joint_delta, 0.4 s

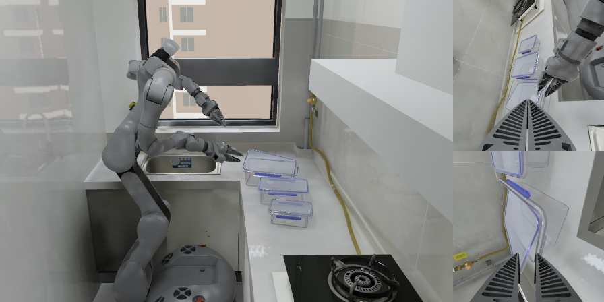R joints -71 8 -62 -88 95 38 -5, 370 268 155, 80 42 -42, -50 11 -86, 29. L joints 136 34 -63 -129 2 -36 -37, 281 340 330, 62 -49 -61, -73 -7 -68, 0. Base. Camera 262 -1877 978, 1 94 -34, 100 -1 0

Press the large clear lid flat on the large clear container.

R517412451440312546392489 L463507557461579558540500
